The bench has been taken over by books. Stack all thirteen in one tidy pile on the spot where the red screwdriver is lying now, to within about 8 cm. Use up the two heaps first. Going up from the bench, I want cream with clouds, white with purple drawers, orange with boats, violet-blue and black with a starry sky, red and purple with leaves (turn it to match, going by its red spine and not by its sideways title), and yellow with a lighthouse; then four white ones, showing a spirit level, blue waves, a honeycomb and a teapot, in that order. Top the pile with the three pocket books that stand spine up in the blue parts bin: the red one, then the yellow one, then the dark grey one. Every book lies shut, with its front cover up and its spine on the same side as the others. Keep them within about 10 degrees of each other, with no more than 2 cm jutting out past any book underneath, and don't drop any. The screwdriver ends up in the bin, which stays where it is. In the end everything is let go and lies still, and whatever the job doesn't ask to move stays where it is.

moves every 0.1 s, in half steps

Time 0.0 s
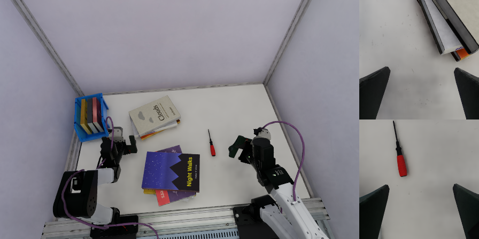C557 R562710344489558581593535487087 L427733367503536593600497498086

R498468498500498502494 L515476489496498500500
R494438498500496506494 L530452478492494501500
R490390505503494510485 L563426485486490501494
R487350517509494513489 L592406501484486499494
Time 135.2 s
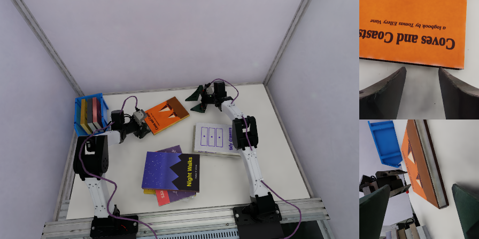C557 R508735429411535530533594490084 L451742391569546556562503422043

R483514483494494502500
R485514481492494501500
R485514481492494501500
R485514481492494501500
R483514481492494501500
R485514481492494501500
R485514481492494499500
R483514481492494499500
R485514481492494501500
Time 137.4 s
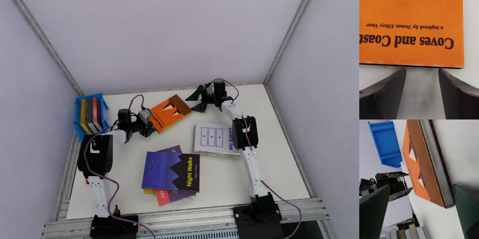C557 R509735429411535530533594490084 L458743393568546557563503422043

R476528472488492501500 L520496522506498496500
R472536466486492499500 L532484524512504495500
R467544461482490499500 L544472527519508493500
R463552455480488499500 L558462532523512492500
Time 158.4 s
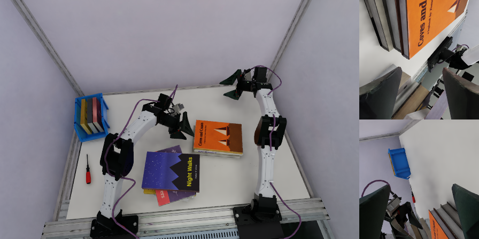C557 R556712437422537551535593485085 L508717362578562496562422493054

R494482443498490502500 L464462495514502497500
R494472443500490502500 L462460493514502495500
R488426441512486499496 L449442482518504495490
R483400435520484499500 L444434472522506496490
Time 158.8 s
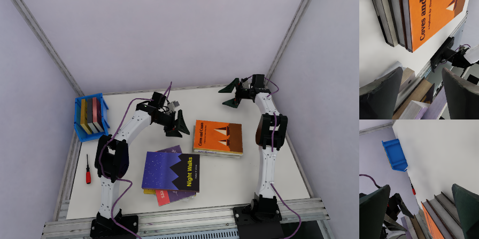C557 R554720428420541543534591477083 L502712363579562501561422487049

R476404416516482499500 L439434459524506498492
R469418407514482501495 L431440453524508500491
R465432407512482503500 L428446449522508502491
R463444407512482503500 L428456449522508504494
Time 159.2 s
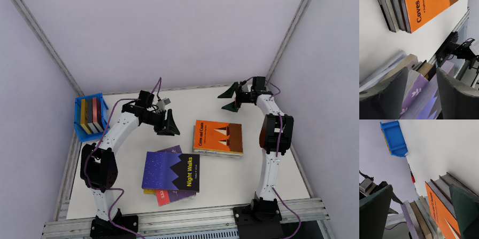C557 R550715414416540537535591479078 L491702358579561508560424475037

R466446411514484505500 L426468442518510505491
R468444413516486505500 L424476436516512507492
R470442414516488505500 L427478434516512507494
R470440416518490507493 L425484430514514507492
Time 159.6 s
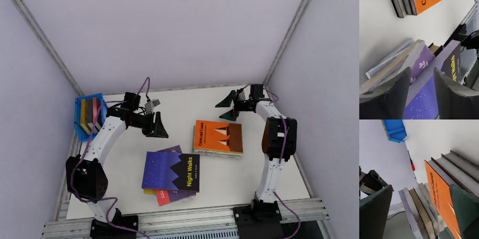C557 R545714399413539531534592480077 L480697352578562513562429465029

R470442416520490507493 L427488427511514509492
R470446416517492509495 L429490425511516509494
R472448418517494509500 L432496419508516507492
R472450418515496511500 L432502413506516506492
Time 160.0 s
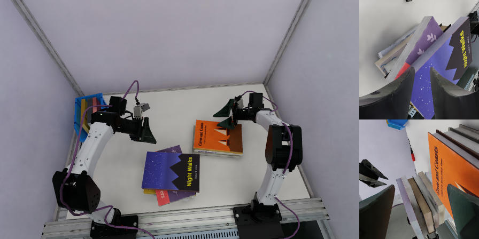C557 R541713384411535528532593483071 L468694344575564515563436456018

R472450420515498511500 L434506411504518506495
R474450420515498513494 L441512407502518502494
R476450422515500513494 L447516404502520500494
R476452422515500513495 L451520400498520498500
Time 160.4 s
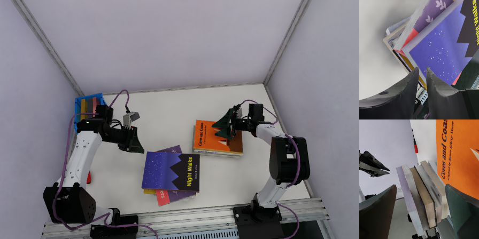C557 R537711370409531529528595486066 L457695333574566514563441450009

R476454422515500513500 L461526399498520494500
R476456422515502511500 L471530398497520492500
R476458422513502511500 L478536394493518487500
R476460422513502511500 L492538395491518483500
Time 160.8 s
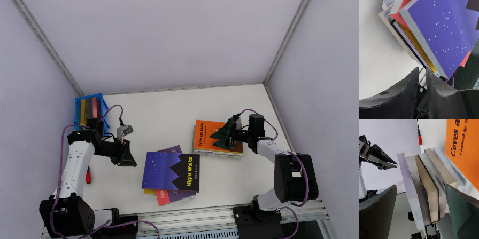C557 R533708355408526529523597489066 L450700321575565511559441445008

R477464426513504511500 L501540398489516479500
R477468428511506509500 L510540396488514475500
R485472457510506507500 L512524425489510479500
R483474459510508505500 L500526440501508482492
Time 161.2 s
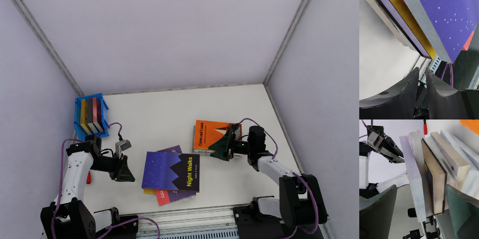C557 R529706342406520528519598493066 L449708309579561505552437443006

R481478457508510505500 L492530451513508485492
R478486442506510504500 L484540449517508485500
R485482459506510504500 L489530455513508487500
R486484477506510504500 L502514468507510488500
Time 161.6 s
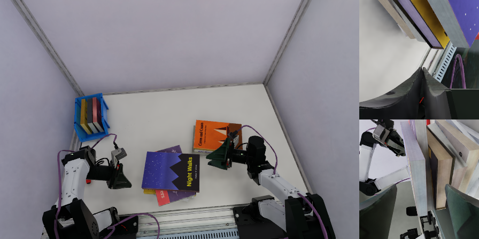C557 R526705331406518528517598496066 L445714305581558510550441436000

R483492487504512502500 L512500475501508490500
R481498485502510502500 L516494477495506490500
R483494489504510502500 L516492477491502489500
R488488497504512502500 L516492477489500489500
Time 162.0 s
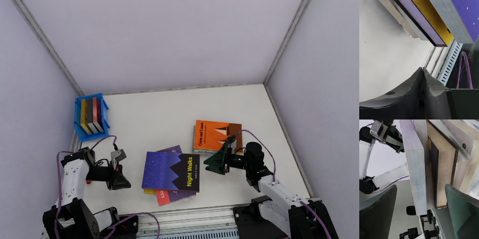C557 R523706326405518527517598495066 L444714305581557510548445432000

R492488501504512502500 L516492477487500489500
R492490501504512502500 L514492479487500491500
R494492504504512502500 L511494487490500493500
R492492501504510502500 L507496492494500496500
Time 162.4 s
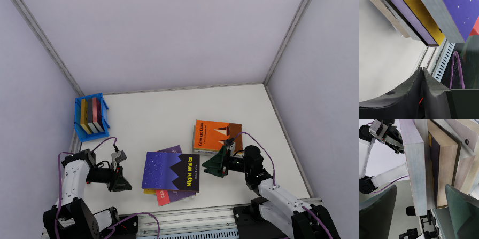C557 R521707324406517528517598496066 L446714302583555508546440435000

R494490504504510502500 L504498496
R495488508504510504500
R499486512504510504500
R501488516504510502500
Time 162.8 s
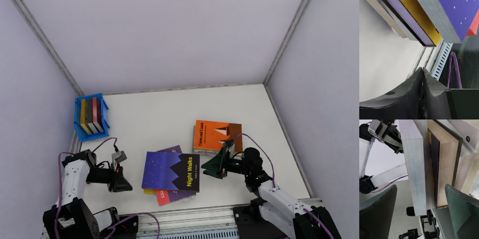C557 R520707322406517528516599496066 L446713302584554507545439435000

R501486516504510502500
R501486516504510502500
R501486514504510502500
R501488512504508502500
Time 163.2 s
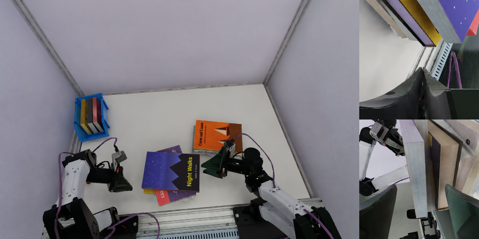C557 R520706323406517531516599496066 L446713302584554507545439435000

R501490508504504502500
R500494506
hold
hold
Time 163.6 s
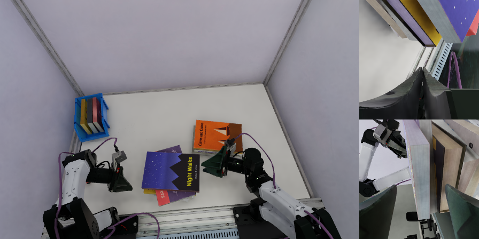C557 R520705324407515532515599497066 L446713302584554507545438435000

hold
hold
hold
hold
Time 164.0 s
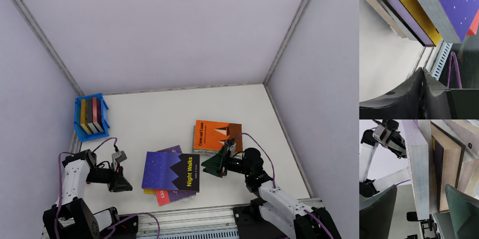C557 R520706324407516532515599496066 L446713302584554507545438435000

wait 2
R492498501 L481522517502490500500
R484498503 L464542531502482500500
R484498503 L461546533502482500500
R480492505 L455556539504480502500
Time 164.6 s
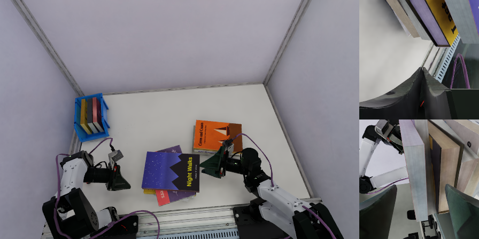C557 R518707324406517531516599495066 L443718305584553513549436441000

R479486509 L453558541508482503500
R475484508 L446568546508478503500
R479484511504504502500 L455554537508482503500
R475482512504504502500 L472534524510490505500
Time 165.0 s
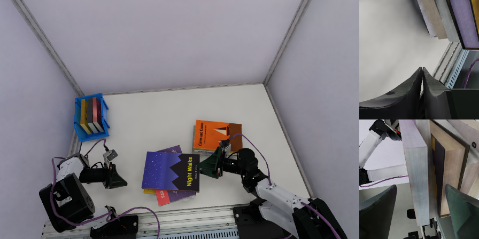C557 R515707323406517530516599495066 L436726310582552521555435447000

R469484514504504502500 L487514513510498505500
R461484513504504502500 L494506506508500503500
R459484515506504504500 L496504502
R469482514506506504500 L496504502
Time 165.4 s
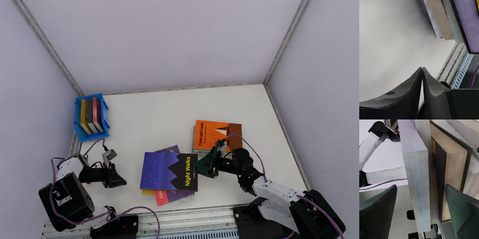C557 R511707324406518530517598495065 L435727312582553523556437445000

R479480511506504504500 L498502500
R491478509506504506473
R495478508505502510473
R495468508507502515460
